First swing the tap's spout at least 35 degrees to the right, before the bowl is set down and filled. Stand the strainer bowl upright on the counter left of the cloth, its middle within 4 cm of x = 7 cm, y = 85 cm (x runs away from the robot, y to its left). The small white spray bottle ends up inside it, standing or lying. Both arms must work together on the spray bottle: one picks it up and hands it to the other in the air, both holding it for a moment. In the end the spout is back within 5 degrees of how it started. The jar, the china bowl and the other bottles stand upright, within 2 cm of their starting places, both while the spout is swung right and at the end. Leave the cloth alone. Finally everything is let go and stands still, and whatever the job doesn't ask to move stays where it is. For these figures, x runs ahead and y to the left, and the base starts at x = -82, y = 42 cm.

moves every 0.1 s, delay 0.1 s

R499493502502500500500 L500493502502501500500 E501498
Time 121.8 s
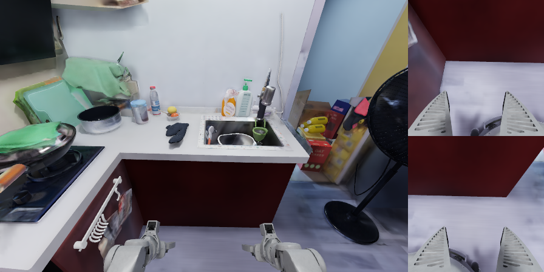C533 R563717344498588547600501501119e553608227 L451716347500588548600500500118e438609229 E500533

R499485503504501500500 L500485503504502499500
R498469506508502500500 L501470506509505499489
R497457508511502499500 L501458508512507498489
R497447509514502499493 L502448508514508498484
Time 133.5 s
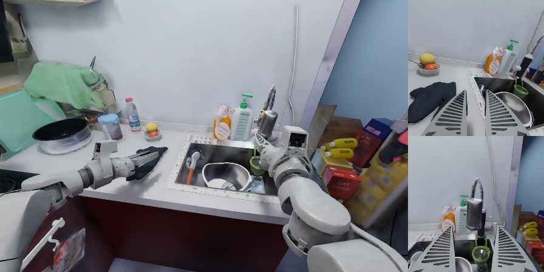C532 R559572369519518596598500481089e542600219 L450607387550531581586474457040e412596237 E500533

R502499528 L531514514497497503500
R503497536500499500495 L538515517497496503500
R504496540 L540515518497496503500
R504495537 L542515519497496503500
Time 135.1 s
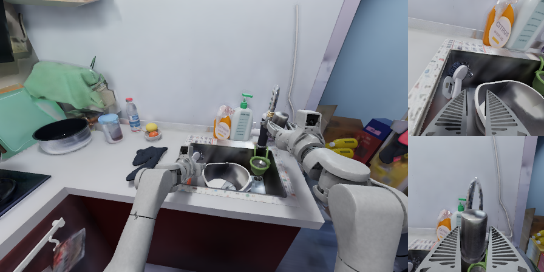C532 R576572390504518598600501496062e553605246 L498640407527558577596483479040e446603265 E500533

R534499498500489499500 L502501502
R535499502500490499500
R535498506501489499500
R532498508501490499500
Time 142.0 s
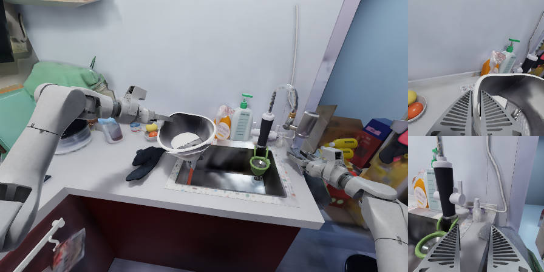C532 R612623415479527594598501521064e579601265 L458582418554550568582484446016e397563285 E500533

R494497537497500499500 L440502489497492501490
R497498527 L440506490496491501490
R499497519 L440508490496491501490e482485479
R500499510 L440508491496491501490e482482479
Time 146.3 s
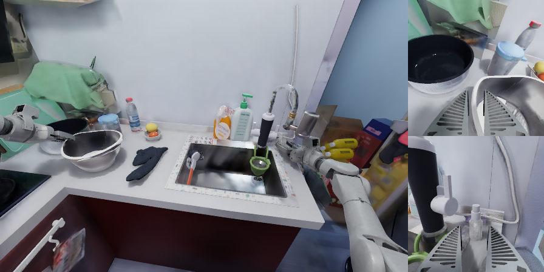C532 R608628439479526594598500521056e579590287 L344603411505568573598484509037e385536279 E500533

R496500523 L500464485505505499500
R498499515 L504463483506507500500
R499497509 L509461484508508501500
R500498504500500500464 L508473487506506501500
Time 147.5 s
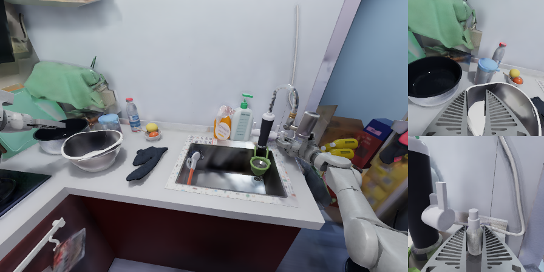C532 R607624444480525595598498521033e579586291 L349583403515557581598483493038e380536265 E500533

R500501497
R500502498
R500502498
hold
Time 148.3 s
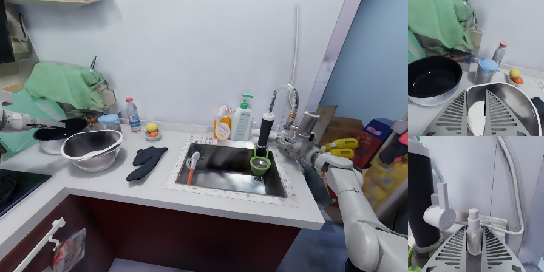C532 R607624443480525595598499521033e579588289 L349583403515557581598483493038e380536264 E500533

R501500494 L507499498500502501500
R503500489 L515498497501503502500
R505501476501500501490 L531498493501506503500
R507501466 L543503489501508504500
R506504458501500501490 L553506486501509505506e499525475
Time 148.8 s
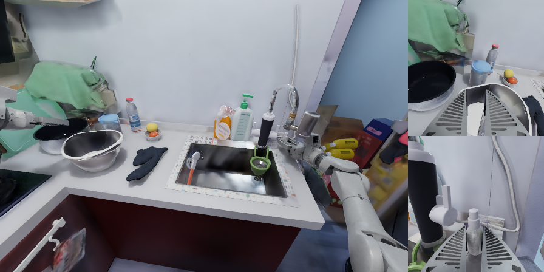C532 R609622435480523595598500521033e578593282 L359578402519554582598487486038e379540259 E500533

R504504454501500502490 L560510485500510505506e500528478
R492505457 L563511485500511504506
R481504461501501501490 L562506486501510505500
R467503467 L561503487502510505505
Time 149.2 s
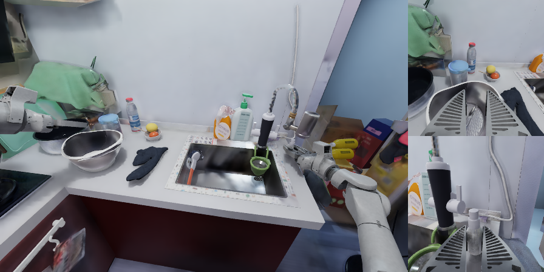C532 R607621419480520596598501520033e575601266 L382578396526554580596495472044e379548251 E500533

R458503470501502501490 L563502487502511504500
R449502473501501500490 L562501489501511503500
R448502474 L562500491501512502500
R447500477500498500490 L562500493501512501500
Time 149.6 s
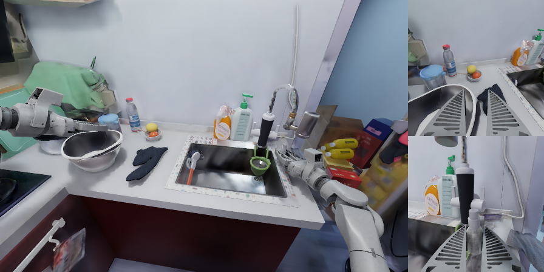C532 R589620409481518597598502519033e564606251 L407578392535553577591501458047e380553248 E500533

R446499478500497500490 L563499494501512500500
R446498480500497499490 L562497495501512499500e499494508
R446497480500497499490 L561496495501512499500e499491510
R447493484500496498490 L559495496501512500500
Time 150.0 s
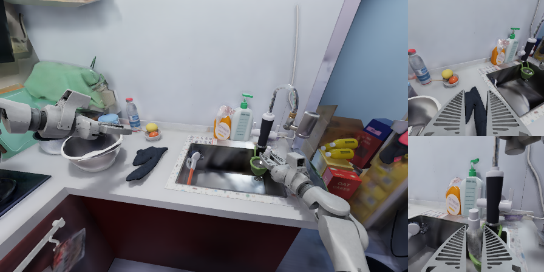C532 R567618401477517596597501524033e555606240 L432579388548553569582500443047e380553251 E500533

R447491487500496497490 L560493497501512500500
R447486493501495495490 L560491498502512500500
R447483496501494493490 L560490498503512500500
R448480498502494492490 L560489498503512499500
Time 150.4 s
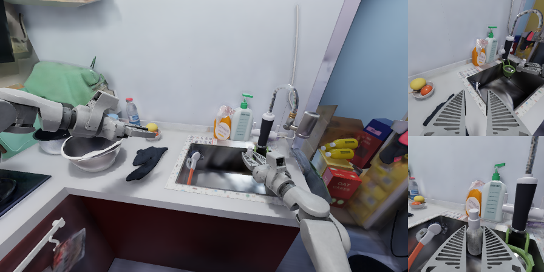C532 R544613398470518594595495531033e550605234 L456580386559554560571500430047e381552259 E500533

R449479499502495492490 L561489497502512499500
R449477500502494492490 L557488498502511499500
R449476500503494492490e503501508 L552487499503510499500
R449476501503494492490 L537489500502507499500
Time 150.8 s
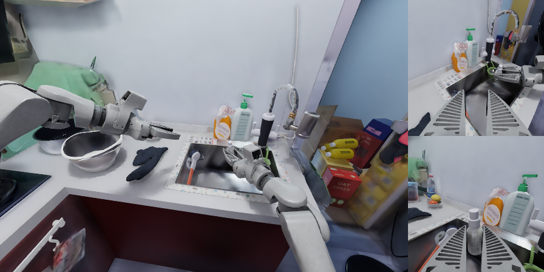C532 R522605397464519591591485539033e549605235 L479580383569553550559499419047e384552268 E500533

R449476501503494492490 L524491501502504500500e503494514
R454476502503495493490 L511494501e500492506
R458478502503496494490 L504495502
R471483503502497495490 L501497501
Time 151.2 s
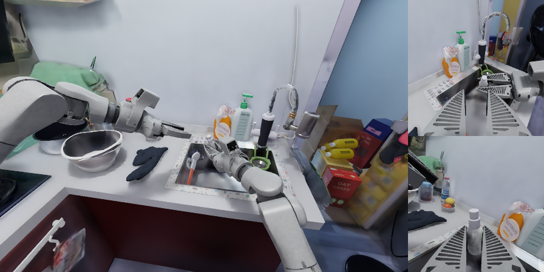C532 R502598396459521589586476546033e548605239 L485578383570552548557501418047e385551273 E500533

R481487503502498496490 L501497501
R491493502 L501497501
R497497501 L501497501
R500499502
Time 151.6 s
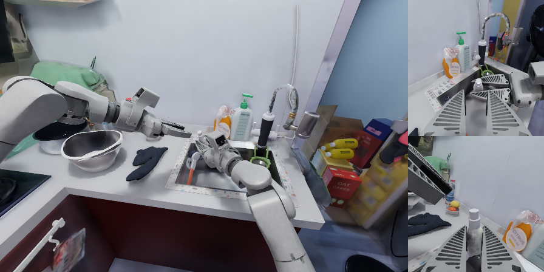C532 R497595397457521588584473547033e547605242 L485577383570552548556501417047e385551273 E500533

R500499502
hold
hold
hold
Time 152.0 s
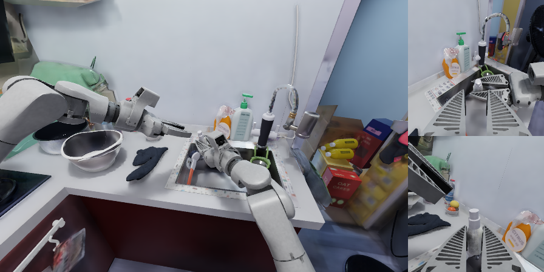C532 R497595397458521588584472547033e547605242 L485577383570552548556501417047e385551273 E500533

hold
L504502502
L508504504
L516507509
L521509513
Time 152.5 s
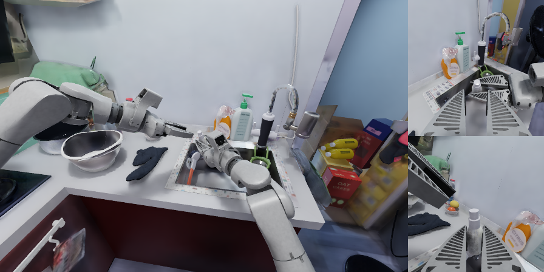C532 R497595397458521588584472547033e547605242 L489579385571552548556501417047e387552276 E500533

L523509514500500501500
L522509514e511502521
L517507512e509500516
L513504510
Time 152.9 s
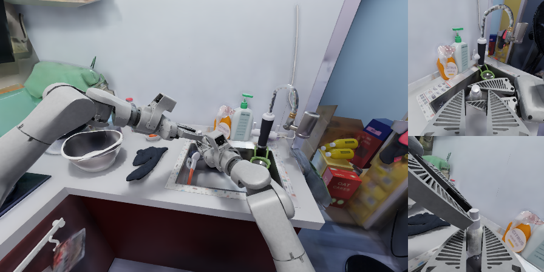C532 R497595397458521588584472547033e547605242 L497584390570553548556501417047e391554283 E500533

L509503507
L506502506
L502500504500500500461
L500499502500500500461
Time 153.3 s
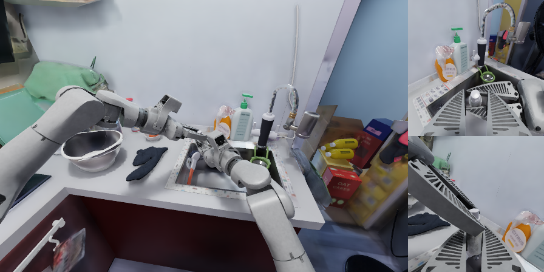C532 R497595397458521588584472547033e547605242 L500585391570553548556500417030e393554285 E500533

L500499501500500500478
L500500500500500501489
L500500500500500501489
L500500500501500500489
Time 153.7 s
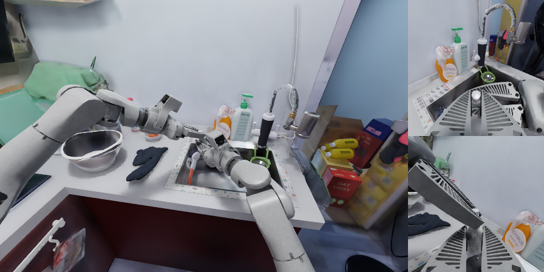C532 R497595397458521588584472547033e547605243 L500585392570553548556500417019e393554285 E500533

hold
hold
hold
hold
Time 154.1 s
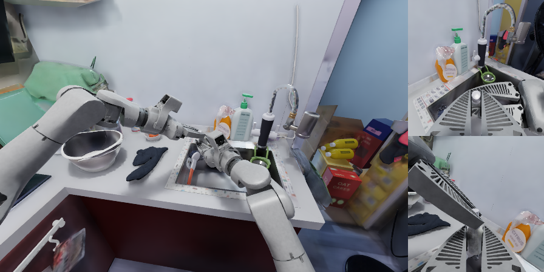C532 R497595397458521588584472547033e548605243 L500585392570553548556501417019e393555285 E500533

R500500499500500500507
hold
hold
hold
hold
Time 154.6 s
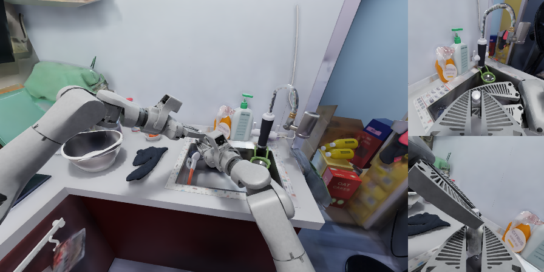C532 R497595397458521588584472547033e548605242 L500585392570552548556501417019e393555285 E500533

R501500498500500500516
R502499496500500500516
R506497487500500500523
R510497478499500500515
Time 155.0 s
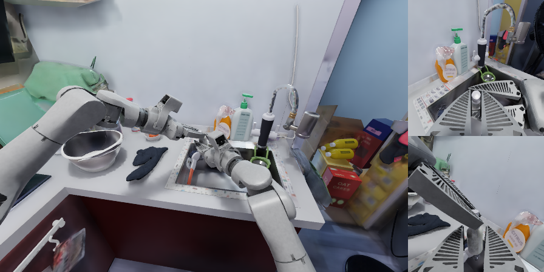C532 R498593395458520588584472547053e549605240 L500585392570552548556501417019e392554285 E500533

R519495470499501501510 L495497499
R526493466 L490495497
R536493471498503503506 L481491493
R541493476497504505505 L474488490e485483483
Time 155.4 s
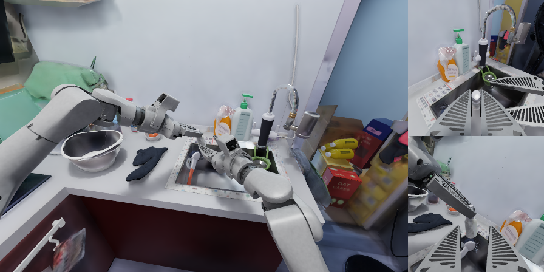C532 R508589383459520589585474545064e551605230 L496583391570552549556501417019e390552282 E500533

R543491480497505506508 L463488493499497501490e483481478
R544490483497505507506 L455490496498494501490
R545490485497505507509 L448497501498491502490
R545490486497505507507 L444504504497488502490
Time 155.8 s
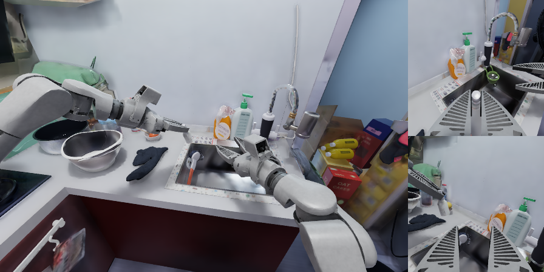C532 R526585377464520591590483540073e552604223 L479577390566553554562502422019e385546274 E500533

R545489486497505508509 L441507506496487502490
R545488485497506508506 L441509506496487502490
R545488486498506507508 L440507506496486501490
R544488486498505507506 L441508506496486501490
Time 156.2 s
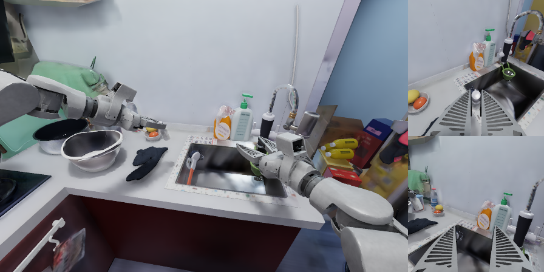C532 R545580371469520593594493533082e550604223 L455576395554555564576501435019e381543265 E500533

R545489489498504506507 L442508506496487502490
R545488493499504505505 L442507506497487501490
R546488499500504504500 L441505507497487501490
R547490503501503502500 L442508506496487501490
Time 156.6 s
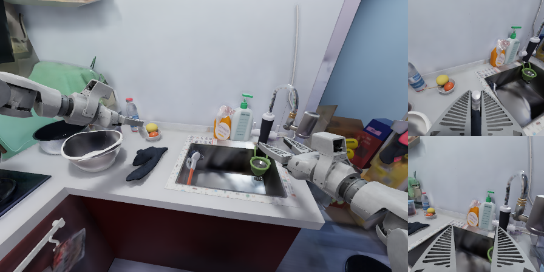C532 R564577367474520594596500527089e553605229 L431577398540558571587501450019e380541260 E500533

R547492506501502501500e525506526 L441504507496488501490
R547492506501502501500e528504525 L441504508497488501490
R548492506501502500500 L440503509497489501490
R547492506501502500500 L440503510496490501490
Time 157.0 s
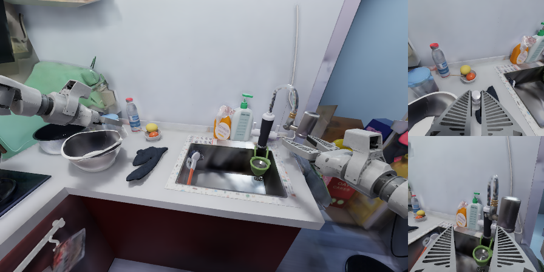C532 R584575369477519595597500523089e561607238 L408580402527562573594500465019e379537260 E500533

R544492506501502501500 L441500511497491501490
R541492506501502501500 L440494513499491501490
R529493505 L445499512498492501490
R519494503 L449502512497492501490
